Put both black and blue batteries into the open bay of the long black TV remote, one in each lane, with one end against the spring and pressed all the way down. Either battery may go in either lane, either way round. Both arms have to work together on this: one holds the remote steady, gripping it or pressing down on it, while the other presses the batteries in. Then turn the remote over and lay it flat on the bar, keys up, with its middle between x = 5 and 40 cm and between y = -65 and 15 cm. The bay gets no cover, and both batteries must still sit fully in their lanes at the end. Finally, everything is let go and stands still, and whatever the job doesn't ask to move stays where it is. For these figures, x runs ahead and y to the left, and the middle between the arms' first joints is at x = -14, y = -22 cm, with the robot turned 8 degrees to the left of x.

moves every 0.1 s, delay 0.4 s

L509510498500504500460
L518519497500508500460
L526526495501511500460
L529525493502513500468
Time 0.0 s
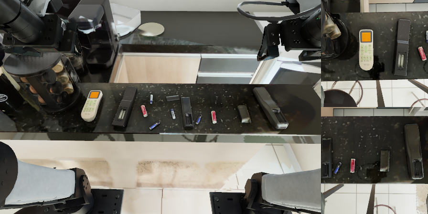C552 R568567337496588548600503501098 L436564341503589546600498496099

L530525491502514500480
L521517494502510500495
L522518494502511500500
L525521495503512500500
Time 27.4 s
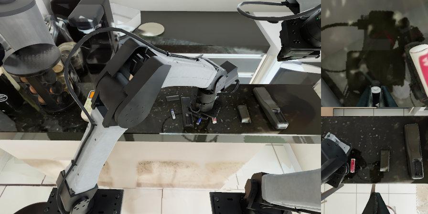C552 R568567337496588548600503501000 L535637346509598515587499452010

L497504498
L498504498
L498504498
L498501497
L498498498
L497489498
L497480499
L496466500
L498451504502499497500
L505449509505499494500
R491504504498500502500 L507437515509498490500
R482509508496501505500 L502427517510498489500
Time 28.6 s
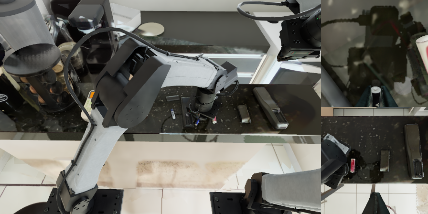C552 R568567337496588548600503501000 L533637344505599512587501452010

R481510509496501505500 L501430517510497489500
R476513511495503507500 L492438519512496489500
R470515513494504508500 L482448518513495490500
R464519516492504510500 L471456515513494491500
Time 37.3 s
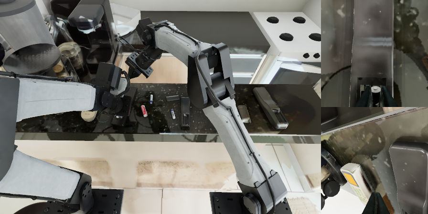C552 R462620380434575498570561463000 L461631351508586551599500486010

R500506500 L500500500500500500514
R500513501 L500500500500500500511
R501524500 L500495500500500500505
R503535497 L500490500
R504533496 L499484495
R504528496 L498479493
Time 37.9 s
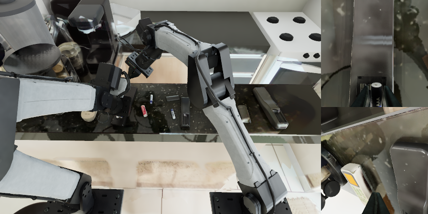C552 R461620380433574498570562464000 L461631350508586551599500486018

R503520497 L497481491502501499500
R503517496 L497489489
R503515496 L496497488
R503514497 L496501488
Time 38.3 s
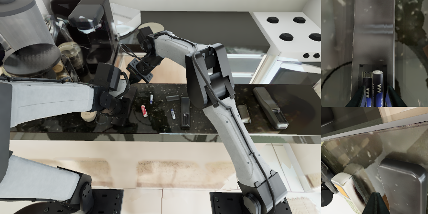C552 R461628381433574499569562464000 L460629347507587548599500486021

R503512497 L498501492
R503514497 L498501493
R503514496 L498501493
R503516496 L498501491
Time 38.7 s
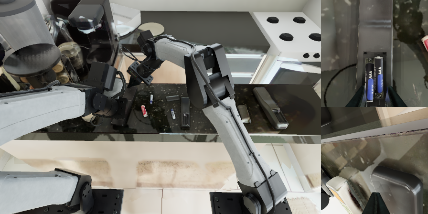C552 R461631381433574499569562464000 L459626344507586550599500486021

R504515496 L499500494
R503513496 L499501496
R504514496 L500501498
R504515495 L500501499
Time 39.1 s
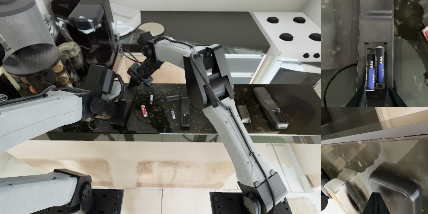C552 R461632381433574499569562464000 L458626341507586550599500486021

R505514495498500498500
R505514495497500497500
R506514495497500497500
R506514495498500497500
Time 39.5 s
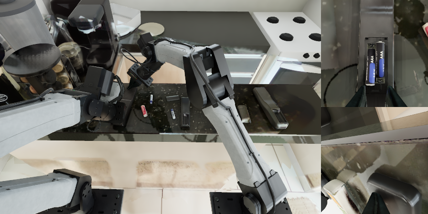C552 R461633381432573499569563465000 L458626340508586550599500486021

R506514495498500497500
R506514495497500497500
R506513496498501496500
R506513497498501496500
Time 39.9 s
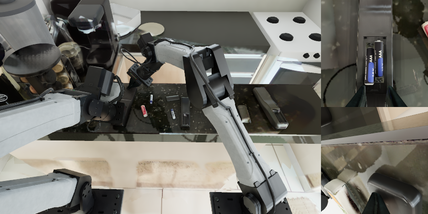C552 R460633381431573499568564465000 L458626340508586550599499485021

R506512497498501496500
R506512498499501496500
R505512498499501496500
R505512498499501496500
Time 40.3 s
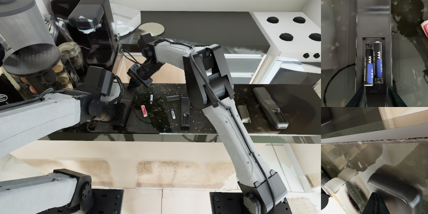C552 R460633381430572498568565465000 L458626339508586550599500485021

R505512498499501496500
R505512498499501496500
R505512498499501496500
R505512498498501496500
R505512498498501496500
R505511498499501496500
R505511498499501496500
R505513498499501496500 L496505496500501500495
R505514498499501496500 L492510492500500500495
R505513498498501496500 L494513492500501500492
R506513498498501496500 L497513493500501500493
R505513498498501496500 L500509498501501500495
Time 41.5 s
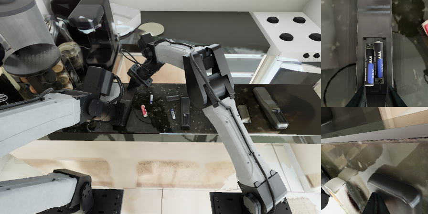C552 R460633381430572498568565465000 L458626339508586550599500485019

R505513498498501496500 L500510498500501500495
R505513498498501496500 L500510499499501500495
R505513498498501496500 L500510499
R505513498498501496500 L501508501
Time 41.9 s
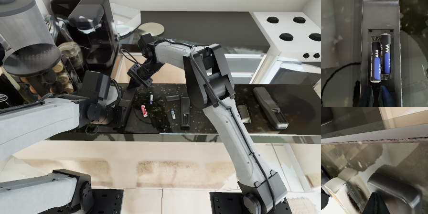C552 R460633381430572498568565465000 L456629338508586550599500485007

R505513498498501496500 L502507503
R505513498498501496500 L502507504500501500506
R505513498498501496500 L502508504
R505513498498501496500 L502507504
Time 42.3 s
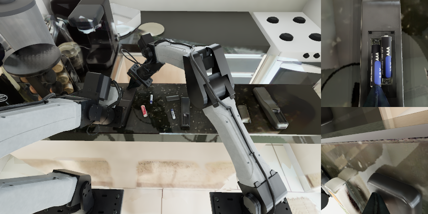C552 R460633381430572498568565465000 L456630339508586550599500485000

R505513498498501496500 L501508503
R505513498498501496500 L500510502
R505513498498501496500 L499511500
R505513498498501496500 L499512498497500500500
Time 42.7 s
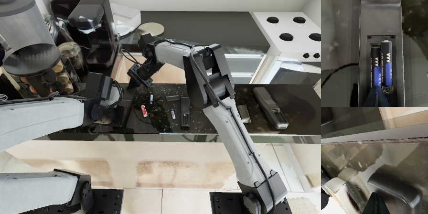C552 R460633381430572498568565465000 L457632341508586550599500485000

R505513498498501496500 L499512496496500501500
R505513498498501496500 L499513495496500501500
R505513498498501496500 L499513494496500501500
R505513498498501496500 L499513493496500501500
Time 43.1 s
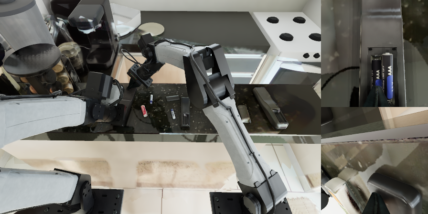C552 R460633381430572498568565465000 L457632344509585553599499485000

R505513498498501496500 L499513491495500501500
R505513498498501496500 L498507491495500501500
R505513498498501496500 L499502491495500501500
R505513498498501496500 L499495492496500501500
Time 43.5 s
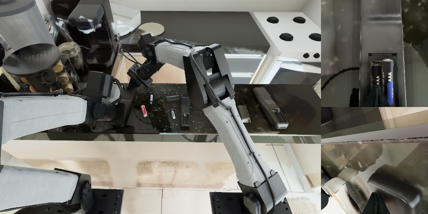C552 R460633381430572498568565465000 L457632345509584553599499485000

R505513498498501496500 L499490494
R505513498498501496500 L500487498
R505513498499501496500 L502485500
R505513498498501496500 L503484501504500499500
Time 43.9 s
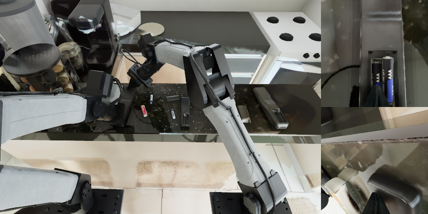C552 R460633381430572498568565465000 L457632344508586550599499485000

R505513498498501496500 L503484500504500499500
R505513498499501496500 L504485500504500499500
R505513498498501496500 L504485499504500499500
R505513498498501496500 L504486500504500499500
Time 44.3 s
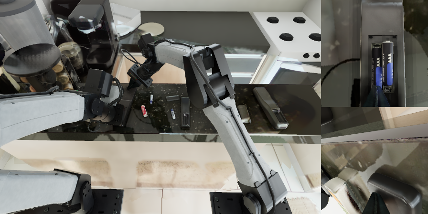C552 R460633381430572498568565465000 L456631341508588546599499485000

R505513498498501496500 L504488501503500499500
R505513498498501496500 L504491503
R505513498498501496500 L504491504503499499500
R505513498498501496500 L504491505504499499500
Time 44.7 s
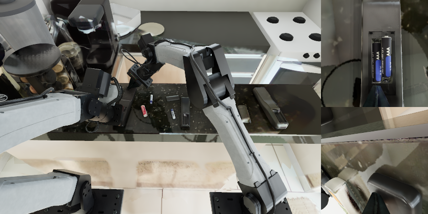C552 R460633381430572498567565465000 L456628339508588547599499484000

R505513498498501496500 L504491505503499499500
R505513498498501496500 L503492504503499499500
R505513498498501496500 L501495503
R505513498498501496500
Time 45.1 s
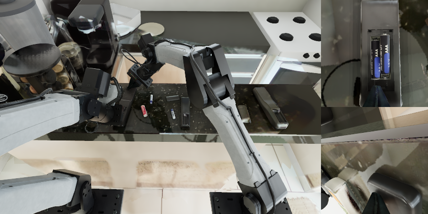C552 R460633381430572498567565465000 L457628338508588547599499484000

R505513498498501496500
R505513498498501496500
R505513498498501496500
R505513498498501496500
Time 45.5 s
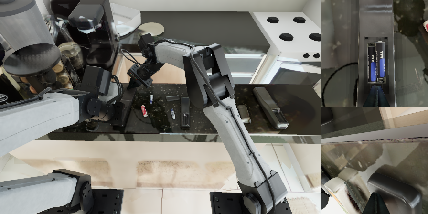C552 R460633381430572498567565465000 L458626339509587549599498485000

R505513498498501496500
R506513499498501496500 L503502512
R506513500498501496500 L506504523
R506513501498501496500 L508506531
R505513502499501496500 L508508532
R504513503499500497500 L508508533498501501500
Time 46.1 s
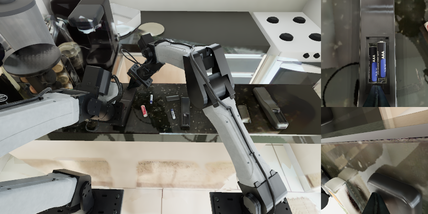C552 R460633381430572498567565465000 L457626340509586550599499485000

R504514504499500497500 L508508533
R503514504500500497500 L505509521
R503514503 L502510509
R503514503 L500511501
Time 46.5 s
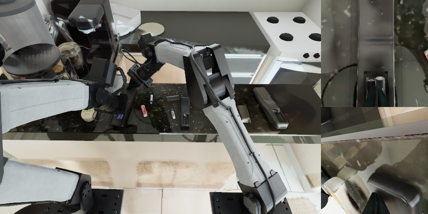C552 R460633380431572498568564464000 L460627350509586550599499485000

R504514503500501497500 L500512499
R504514502500501497500 L499514494
R504514502499501497500 L498515491497501501500
R504514502499501497500 L497516487496501501500
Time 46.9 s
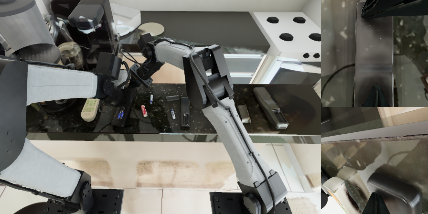C552 R460633380431572497568564465000 L461628358509586550599499485000

R504513502499501497500 L496517484496501502500
R504513502500501497500 L496516483496501501500
R504513502500501497500 L496514484497501501500
R505513502499501497500 L497512484
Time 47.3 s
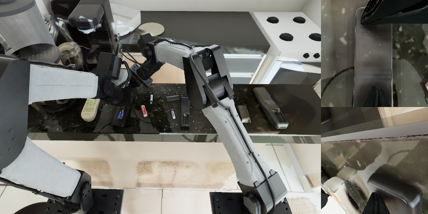C552 R460633380431572497568564465000 L462628359509585552599498485000

R505514501499501496500 L497511485
R504513502500501497500 L497513485
R505513502500501497500 L497516483497501501500
R505513501499501496500 L497516483496501501500
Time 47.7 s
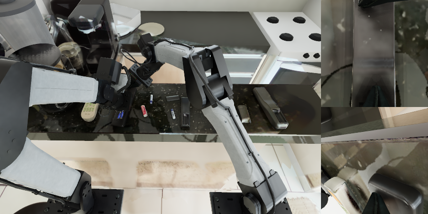C552 R460633380431572497568564465000 L461631356509586550599499485000

R505514501499501496500 L497517482495501502500
R505513502500501497500 L497517483494501502500
R505513502500501497500 L497517483494501502500
R505513501499502496500 L497517483494501501500
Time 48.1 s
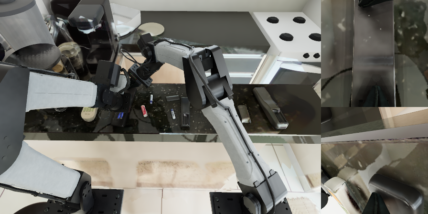C552 R460633380430572497568564465000 L461631355509584553599499485000

R505513501499502496500 L496517483494501501500
R505514500499502496500 L497511484493501501500
R505514499499502496500 L497504487494501501500
R505514498499501496500 L498491489496501501500
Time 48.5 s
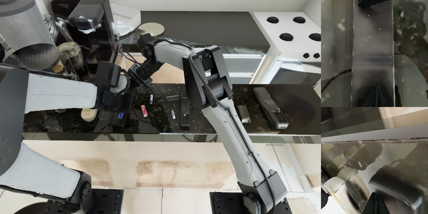C552 R460633380431572497568564465000 L461631355509584554599499485000

R505514498499502496500 L498480493
R505514498499502496500 L500480499
R506514498499502496500 L501479502504501499500
R506514498499502495500 L500479502506500498500
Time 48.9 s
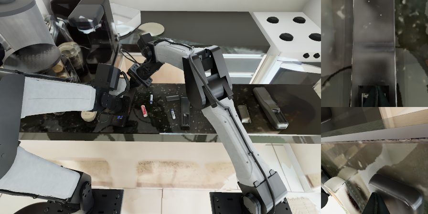C552 R460633380430572497568565465000 L460632351508586551599499485000

R506514498498502495500 L500479499507500498500
R506514498498502495500 L499485496505501498500
R506513499499502495500 L498490495503501499500
R506513499499502495500 L500491499503501499500
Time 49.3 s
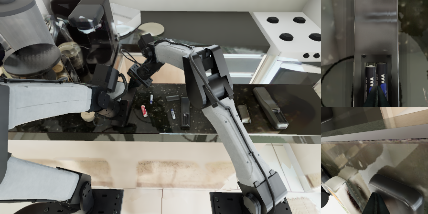C552 R460633380430571497567565466000 L459631345507589545599500485000

R506513498499502495500 L500491500504501499500
R506513498499502495500 L500491500504501499500
R506513497499502495500 L499491498503500499500
R506513497499502495500 L499491498503500499500
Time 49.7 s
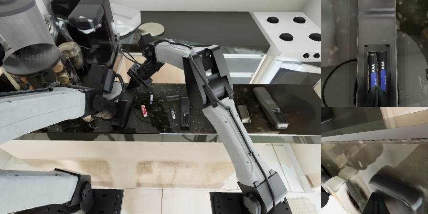C552 R460633380430571497567565466000 L458628342507588546599500485000

R507513497499502495500 L500491501503501499500
R507513498498502495500 L501491504504501499500
R507513498498502495500 L501492505504501499500
R506513498498502495500 L501492505503500499500
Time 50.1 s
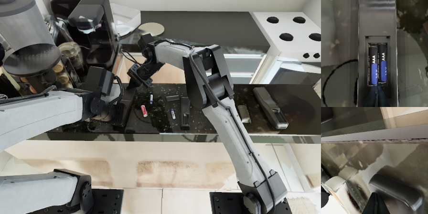C552 R460633380429571497567566466000 L457628339507588547599500485000

R506513498498502495500 L501492506503500499500
R506513498498502495500 L501491507504501499500
R506513498498502495500 L501491507504501499500
R506513498498502495500 L502492506503501499500
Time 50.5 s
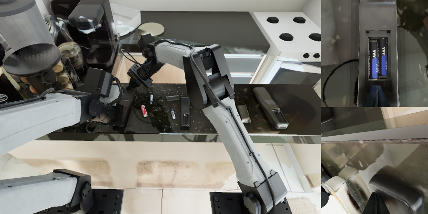C552 R460633380429571497567566466000 L457628338507588547599500485000

R506513498498502495500 L503494505
R506513498498502495500 L502495505
R506513498498502495500 L502495505
R506513498498502495500 L502495505
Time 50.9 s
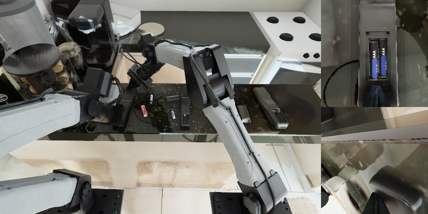C552 R460633380429571497567566466000 L457627338508588548599500484000

R506513498498502495500 L501496503
R506513498498502495500 L500498502
R506513498498502495500
R506513498498502495500
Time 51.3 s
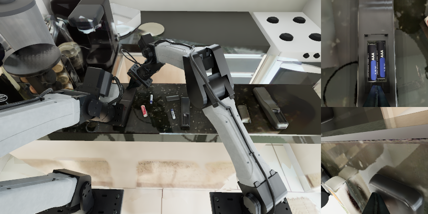C552 R460633380429571497567566466000 L458627339508587548599500484000

R504507499498502495500 L500503504500499500540
R501502500498502495500 L501505507500499500540
R500499503499502495500 L501509508499499500540
R499496506500502497500 L500511508498499500531
R499493507501502497500 L500510508498499500519
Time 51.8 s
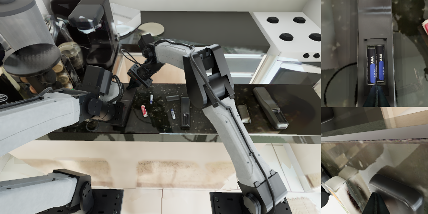C552 R460633380429571497567566466000 L458626340509586549599499483010

R498490509502502498500 L500510509498499500505
R498486510503502499500 L499514505
R498482510504502500500 L498518501
R498476509504502500500 L497522497
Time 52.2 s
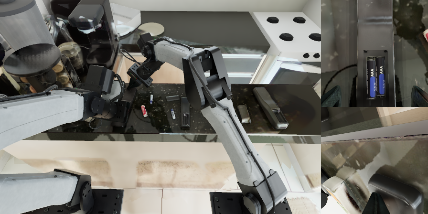C552 R460633380432573495569562463000 L459627343509586550599499483068

R498471508504501501500 L496528492496499501500
R498465507505501503500 L495530487494499502500
R497461506505500504500 L494527485493499502500
R496458504505500505500 L494521487494499502500
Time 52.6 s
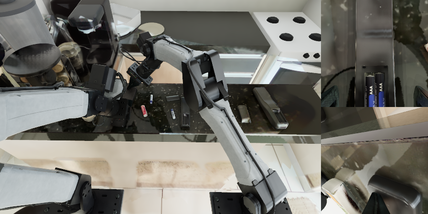C552 R461633381434575494571559462000 L460629348510584553599499483071

R493459507507500507500 L495518488495499502500
R493459506507499507500 L495517487495499502500
R494456504507499507500 L494516487495499502500
R494452504507499508500 L494516487495499502500
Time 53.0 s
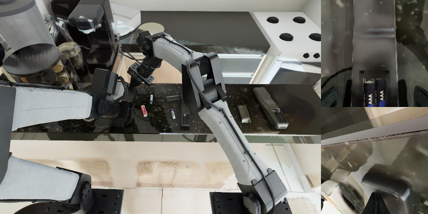C552 R463633380438578493574554460000 L460633348510584553599499483071

R495449505508499508500 L495515487495499501500
R495446504508499509500 L495515487495499502500
R495446504508499509500 L495512490496499501500
R494447505508499509500 L497507495
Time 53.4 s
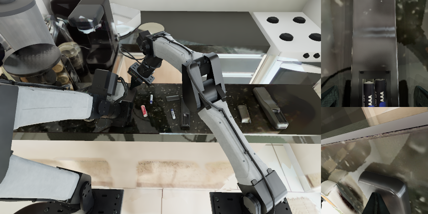C552 R463633380440579493574553459000 L460633348510584553599499483071

R493447507509499509500 L498503497
R493447508509499509500
R493447508509499509500
R493446508509499509500
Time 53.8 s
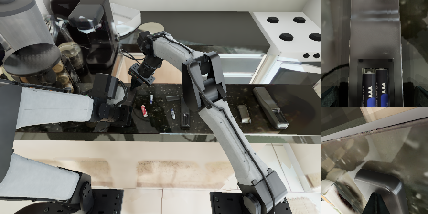C552 R464633379440580492575552459000 L459636345509586550599499483071

R493448508509499509500
R494453507508499508500
R496466505506500506500
R499483502502500503500
hold
